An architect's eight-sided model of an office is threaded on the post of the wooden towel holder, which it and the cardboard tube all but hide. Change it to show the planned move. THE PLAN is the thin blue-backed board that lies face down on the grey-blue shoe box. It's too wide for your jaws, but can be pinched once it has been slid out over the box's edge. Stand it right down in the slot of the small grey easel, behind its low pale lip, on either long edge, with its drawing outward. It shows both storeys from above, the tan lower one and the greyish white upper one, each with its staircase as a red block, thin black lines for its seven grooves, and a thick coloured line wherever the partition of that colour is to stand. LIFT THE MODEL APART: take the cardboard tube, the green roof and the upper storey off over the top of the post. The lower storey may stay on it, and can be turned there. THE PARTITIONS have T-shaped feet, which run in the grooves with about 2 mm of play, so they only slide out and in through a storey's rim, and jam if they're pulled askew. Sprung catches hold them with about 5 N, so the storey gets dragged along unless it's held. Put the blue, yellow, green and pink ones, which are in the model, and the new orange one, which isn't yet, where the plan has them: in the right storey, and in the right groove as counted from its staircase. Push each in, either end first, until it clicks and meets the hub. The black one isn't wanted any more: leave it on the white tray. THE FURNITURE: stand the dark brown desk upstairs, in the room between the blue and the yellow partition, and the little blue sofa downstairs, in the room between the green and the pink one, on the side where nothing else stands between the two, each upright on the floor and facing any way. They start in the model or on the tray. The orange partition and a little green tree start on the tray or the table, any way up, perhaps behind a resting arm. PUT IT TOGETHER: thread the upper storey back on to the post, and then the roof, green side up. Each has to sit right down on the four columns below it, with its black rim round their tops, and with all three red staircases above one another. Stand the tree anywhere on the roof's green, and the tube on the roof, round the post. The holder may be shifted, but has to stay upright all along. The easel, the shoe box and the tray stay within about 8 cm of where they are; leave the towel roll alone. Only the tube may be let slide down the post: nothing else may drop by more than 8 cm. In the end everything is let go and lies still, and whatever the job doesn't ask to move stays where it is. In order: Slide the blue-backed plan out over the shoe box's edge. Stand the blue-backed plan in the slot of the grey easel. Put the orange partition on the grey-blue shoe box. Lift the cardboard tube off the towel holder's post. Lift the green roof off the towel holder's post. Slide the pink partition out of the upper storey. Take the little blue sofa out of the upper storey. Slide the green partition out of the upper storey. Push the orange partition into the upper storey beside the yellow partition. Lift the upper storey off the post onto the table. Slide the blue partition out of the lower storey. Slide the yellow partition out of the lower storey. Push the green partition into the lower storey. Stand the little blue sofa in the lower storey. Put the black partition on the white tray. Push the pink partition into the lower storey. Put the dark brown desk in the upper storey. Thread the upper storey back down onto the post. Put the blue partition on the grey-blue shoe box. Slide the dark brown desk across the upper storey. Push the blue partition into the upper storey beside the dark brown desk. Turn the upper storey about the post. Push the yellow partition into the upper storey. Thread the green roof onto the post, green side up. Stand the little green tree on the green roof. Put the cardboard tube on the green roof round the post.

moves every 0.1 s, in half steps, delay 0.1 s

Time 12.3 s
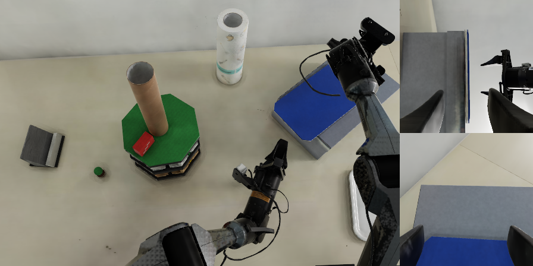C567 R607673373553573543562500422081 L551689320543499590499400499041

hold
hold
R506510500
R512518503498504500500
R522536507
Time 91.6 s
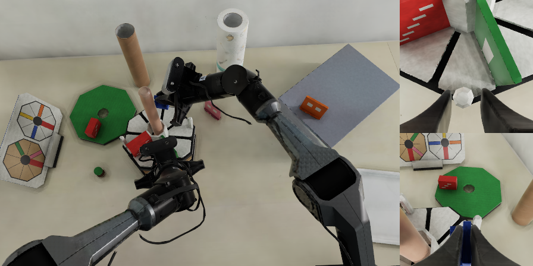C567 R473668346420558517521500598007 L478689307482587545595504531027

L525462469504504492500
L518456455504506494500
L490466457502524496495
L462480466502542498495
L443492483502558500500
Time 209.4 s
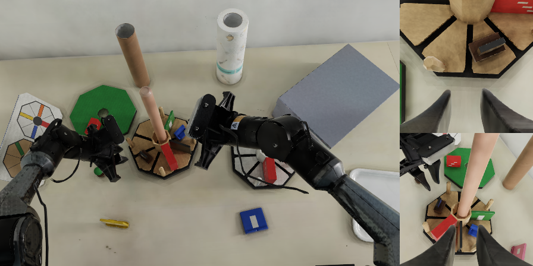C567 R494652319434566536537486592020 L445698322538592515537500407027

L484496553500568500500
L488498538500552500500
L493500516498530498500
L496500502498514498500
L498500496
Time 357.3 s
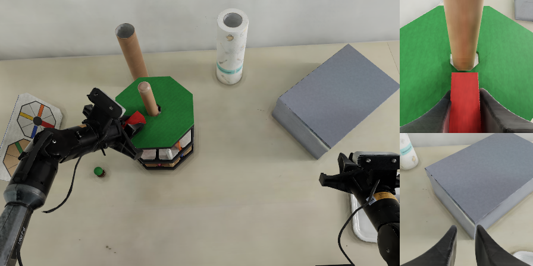C567 R581664305500559581600503498017 L463663326550569552573500431021

L496538502
L498518500
L498506498
L498502498
L498502498
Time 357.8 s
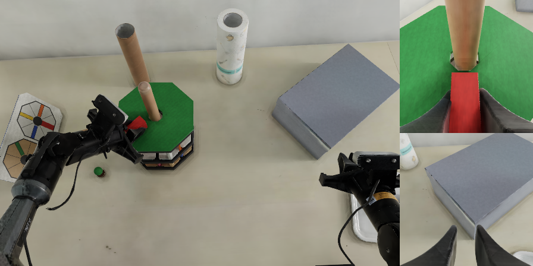C567 R581664305500559581600503498017 L462667326550569553571502430021

hold
hold
hold
L496504498
L494506498
L496508498
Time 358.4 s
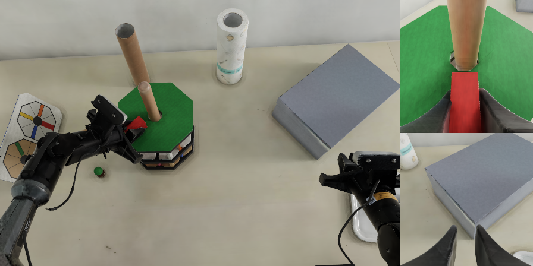C567 R581664305500559581600503498017 L462668326550568553572501430021

L496512498
L498514498
L498516498
L500520500
L500522500
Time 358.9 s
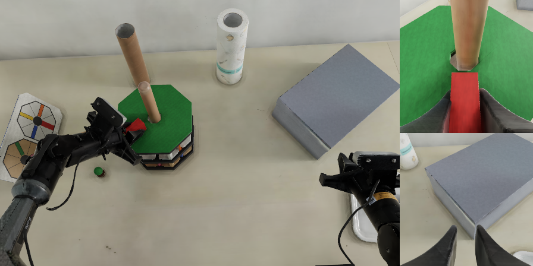C567 R581664305500559581600503498017 L461670326551568552572500430021

L500518500
L500514500
L500508498
L500504498
hold
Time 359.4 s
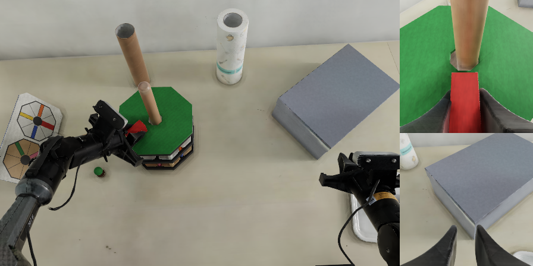C567 R581664305500559581600503498017 L461673326551568553572500430021

hold
L500504498
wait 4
L500502500500500500525
L500502500500500500525
L500502500500500500519
hold
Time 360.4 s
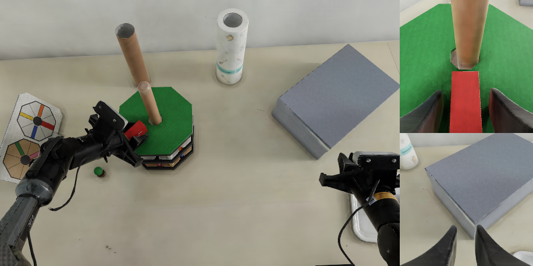C567 R581664305500559581600503498017 L461673326550568553572501431045

hold
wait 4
L496492494
L491486488
L477466473
L466450458
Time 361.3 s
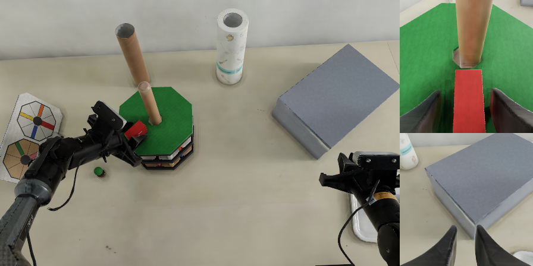C567 R581664305500559581600503498017 L459672325550568553572500431045

L458452448498490510500
L457464444495480518500
L454498452493466524500
L452526460493454528500
L447550472495448524500
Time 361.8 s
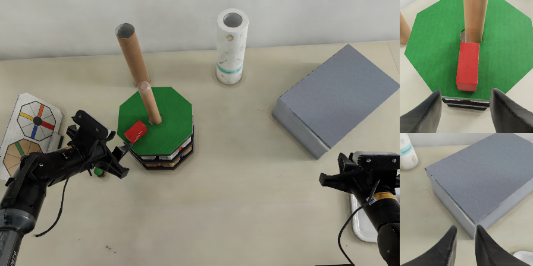C567 R581664305500559581600503498017 L451668315534575556582506442045

L443558477499446520500
L441566481503450514500
L441570481508452508500
L439572479510458502500
L443572479510462494500
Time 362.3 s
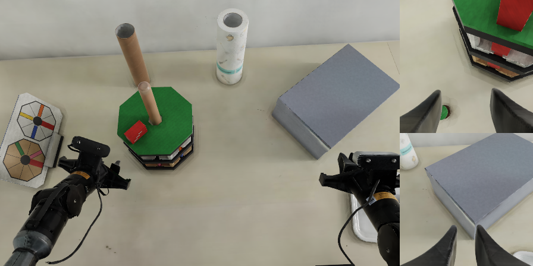C567 R581664305500559581600503498017 L439685308504580560596514475045

L443570475509466486500
L443558477511466484500
L461536484509478482500
L474522489507486480500
L484516489507490480500
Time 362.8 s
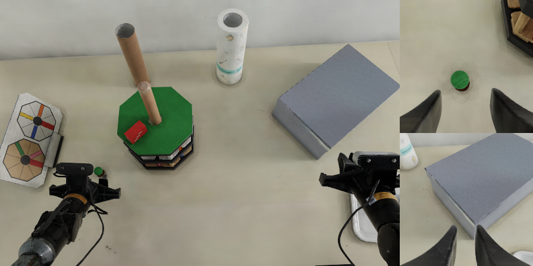C567 R581664305500559581600503498017 L428697302498577563600506497045

L494510494505494486500
L500504498504498492500
hold
L504498502
L504498502
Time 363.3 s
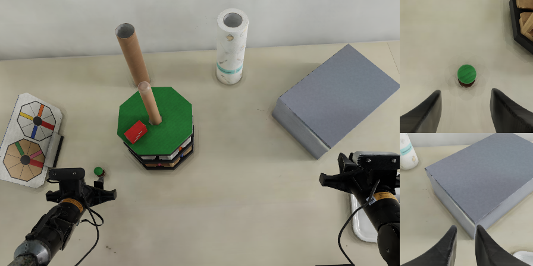C567 R581664305500559581600503498017 L426698301500577564600500501045

L504498502
hold
hold
hold
hold
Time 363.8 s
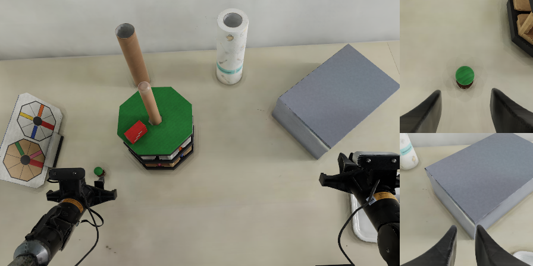C567 R581664305500559581600503498017 L427698302501576565600499500045

hold
L500508506
L499516514
L499530528
L498538542500500502500
L498538552
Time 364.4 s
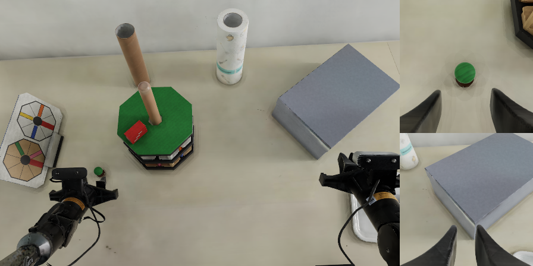C567 R581664305500559581600503498017 L427704303501578563600498500045

L497536556
L500526546506500502500
L500516538
L501500522504502502460
L501490512504502502460
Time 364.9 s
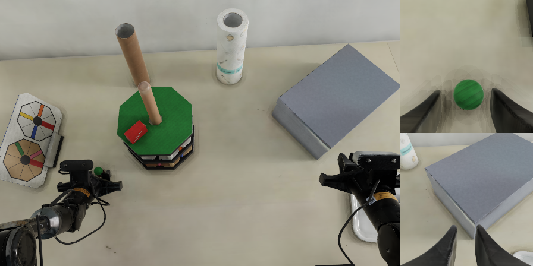C567 R581664305500559581600503498017 L426711310501578563600499501030

L502488508504502502470
L502490508504502502479
L502478508504502502479
L502468508504502502479
L502446508
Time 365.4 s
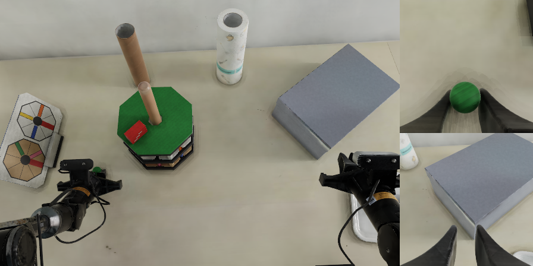C567 R581664305500559581600503498017 L426710310500577563600499501022

L502430508
L502434510504500500490
L500446508
L498464506
L498476508
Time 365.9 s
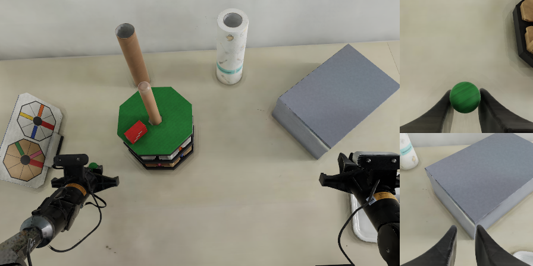C567 R581664305500559581600503498017 L427701310501577563600498500022

L498482508
L498484510
L498484510506500502490
L498484510506502502490
L500486508
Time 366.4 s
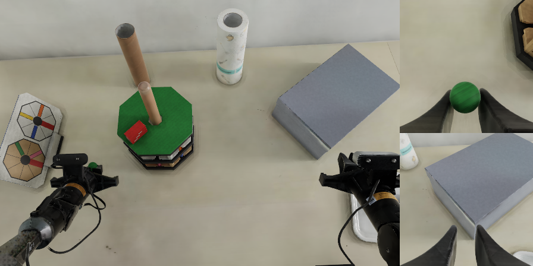C567 R581664305500559581600503498017 L427700310501577564600498500022

L500490506
L500496504
hold
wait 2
L514482501504504502490
L530464501508508504490
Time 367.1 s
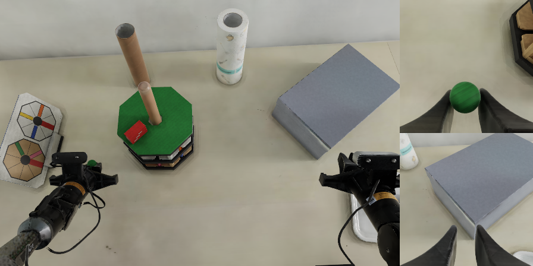C567 R581664305500559581600503498017 L427698311501576565600499499022

L562430499516516505490
L586404494520522505490
L603394481522524501490
L611392471522526495490
L619406483508524490490
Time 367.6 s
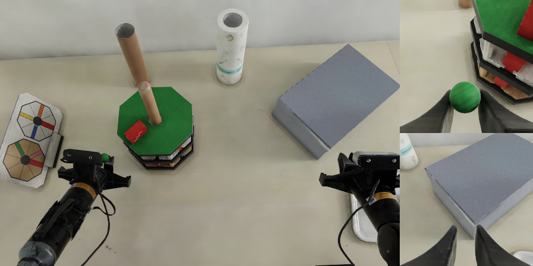C567 R581664305500559581600503498017 L444678310511565575598505482022

L622416500498522490490
L627434532480518495490
L628450554470516501490
L612488553466512504490
L592518540468510507490
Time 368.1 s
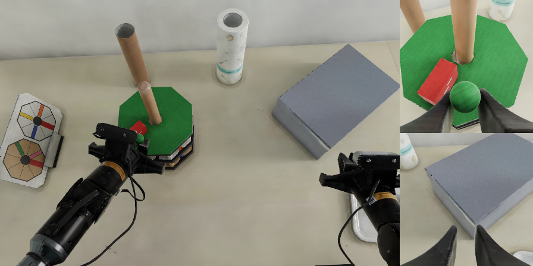C567 R581664305500559581600503498017 L470662318522570568595500469022

L555540519476506507490
L528544505486502503490
L512534497492502502490
L506522496
L506518496
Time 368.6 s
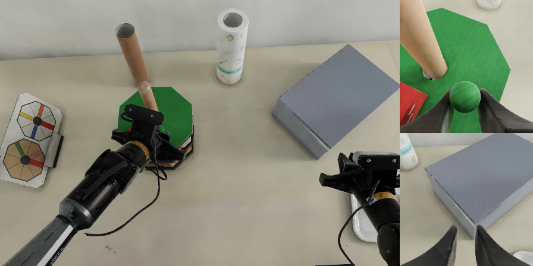C567 R581664305500559581600503498017 L476666321521576561594500467022

L506516496
L506516496
L506518496
L504514496
L504510498
L502504498
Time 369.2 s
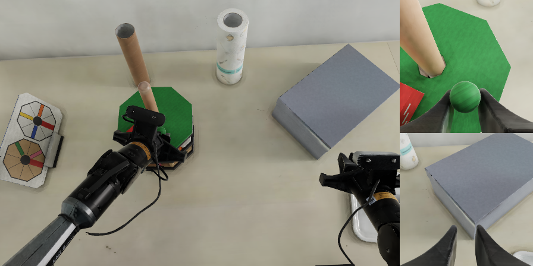C567 R581664305500559581600503498017 L477668320522577560594499467022

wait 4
L500504500
L500508500
L500518502
L500526502
L500526502
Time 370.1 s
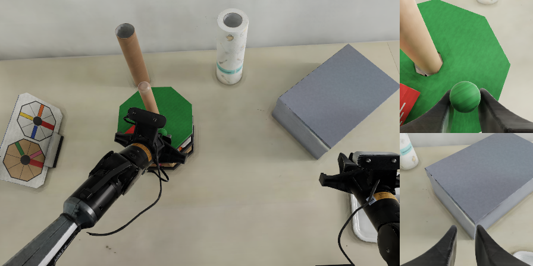C567 R581664305500559581600503498017 L477671320522577559594499466022

L498524502
L498516502
L496514502
L496514500
L494514498
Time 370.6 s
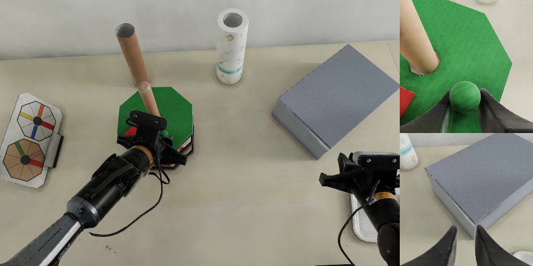C567 R581664305500559581600503498017 L478673321524576561594498466022

L494514498
L494514498
L494514498
L494514498
L494512498
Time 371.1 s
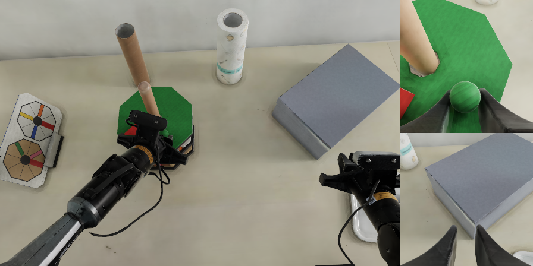C567 R581664305500559581600503498017 L478673321523576561594498466022

L494512496
L494512496
L496512496
L496510496
L496510496
L496510496
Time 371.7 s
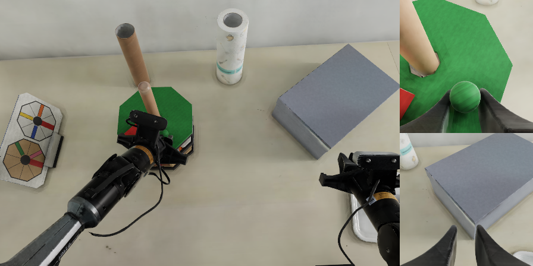C567 R581664305500559581600503498017 L478673321523576561594498466022

L496510498
L496508498
L498508496
L498508496
L498508496
L498508496
L498508496
L498506498
L498504500
L498502500500500500490
L500500500
L500500500500500500515
L500500500500500500515
L500500500500500500511
L504484504
L504484504
L502484504
L502484504
L504486504
L502486504
L502486504
L502488504
L502488504
L502488502
L502488502
L502490504
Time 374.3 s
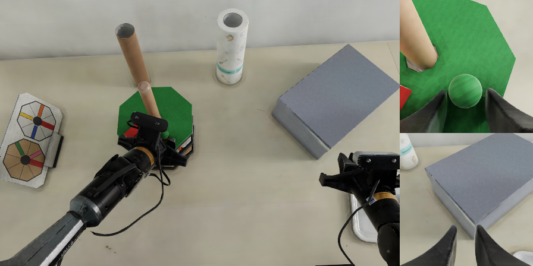C567 R581664305500559581600503498017 L477675320522577559594499466036

L504490504
L504492504
L502492502
L502496502
hold
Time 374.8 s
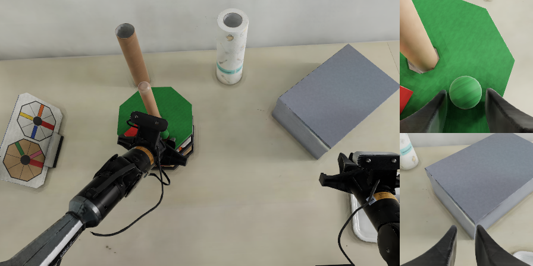C567 R581664305500559581600503498017 L477674321523577560594499466036

hold
hold
L500496498500500500508
L498492494500500500508
L495482486
L493474478
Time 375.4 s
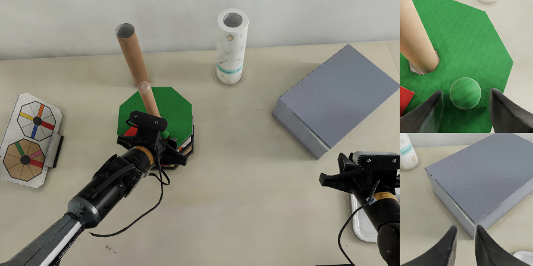C567 R581664305500559581600503498017 L477672320523576561594499466043

L488464465
L484456457
L465452468496500502540
L451452482496498504540
L425462519494498504526
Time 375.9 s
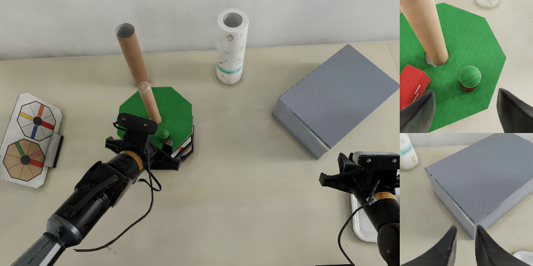C567 R581664305500559581600503498017 L472662315522576561594499467078

L404472548492498504507
L403488574492504500500
L412506586490510496500
L427528601492520490500
L439540611497524486500
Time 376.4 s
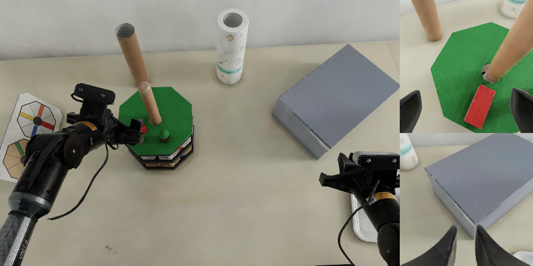C567 R581664305500559581600503498017 L452657331524577559594497467084

L455550618505530482500
L464556623511530480500
L474560623519532481500
L482562623525532481500
L490562622535534486500
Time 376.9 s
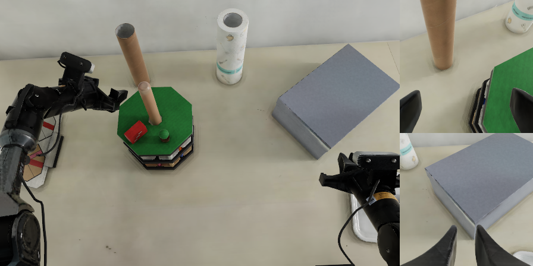C567 R581664305500559581600503498017 L442668358543567560585490449084

L499562618541534488500
L506548592536528492500
L511536567530522493500
L512518535516512495500
L509508512508508496500
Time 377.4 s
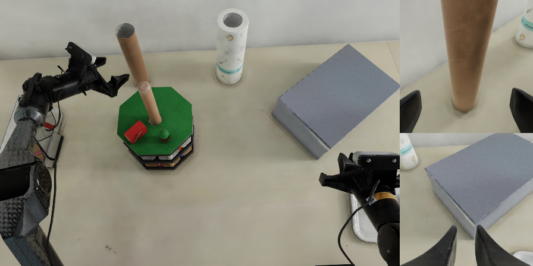C567 R581664305500559581600503498017 L441677377556551566576501435084

L508504500502504496500
L508506496500504496500
L508508496498504496500
L508508496498504496500
L506508496
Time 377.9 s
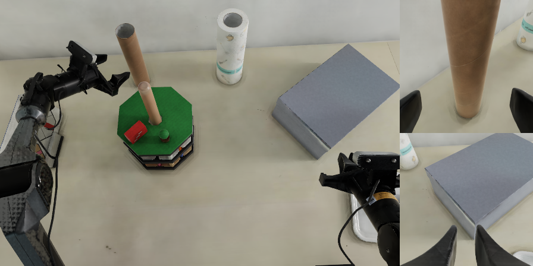C567 R581664305500559581600503498017 L441677377557549566575502434084

L504506498
L502504498
hold
hold
hold
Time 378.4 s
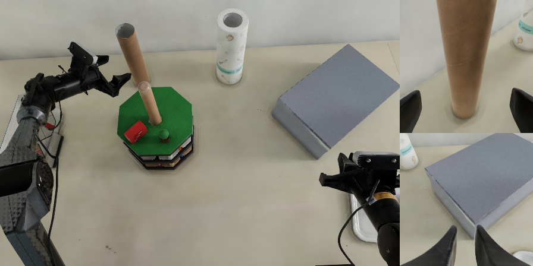C567 R581664305500559581600503498017 L442677377558549565575501433084

L504506506
L511512513
L523520525
L532524538
L542526544
L544526544
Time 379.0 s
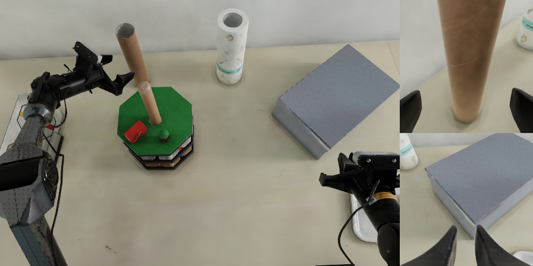C567 R581664305500559581600503498017 L445682382558549565574501433084

L540524542
L536522540
L527518533
L519514525
L509504512500498502460
